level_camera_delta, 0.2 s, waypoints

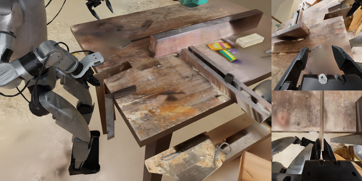R -141 498 552, 49 83 27, 47 0 -88, 2. L -129 351 832, 57 60 -56, -82 36 -44, 58. Camera 497, 0 70 72, 100 -1 0

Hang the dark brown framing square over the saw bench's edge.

R501505501500500500498 L500500500500500500501
